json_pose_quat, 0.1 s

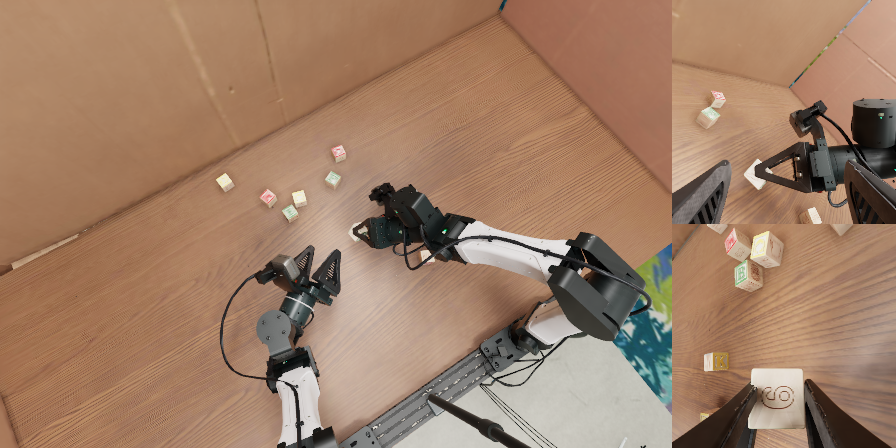R 388 -63 84, 53 52 -67, -4 -78 -63, 29. L 365 53 191, 55 -83 -5, -62 -45 65, 69. Camera 199 127 958, 26 -16 -95, -53 -85 0
{"right": {"position": [0.388, -0.063, 0.084], "rotation": [0.316, -0.907, 0.112, -0.254], "gripper": 0.029}, "left": {"position": [0.365, 0.053, 0.191], "rotation": [0.514, 0.719, -0.102, 0.457], "gripper": 0.069}}

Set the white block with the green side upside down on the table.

{"right": {"position": [0.393, -0.053, 0.133], "rotation": [0.455, -0.846, 0.246, -0.131], "gripper": 0.018}, "left": {"position": [0.374, 0.020, 0.183], "rotation": [0.565, 0.709, -0.121, 0.405], "gripper": 0.068}}
